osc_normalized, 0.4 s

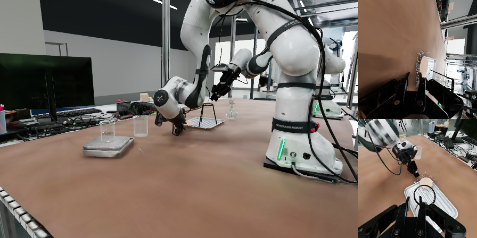R 456 209 163, 26 59 -77, 91 -41 0, 30. L 541 387 25, 25 -81 -53, 16 -51 85, 30. Camera -121 1322 310, 58 -78 -21, -80 -60 0

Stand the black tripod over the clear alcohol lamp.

[0.000, 0.004, 0.000, 0.000, 0.000, 0.000, 0.31, 0.002, -0.002, 0.001, 0.000, 0.000, 0.000, 0.33]
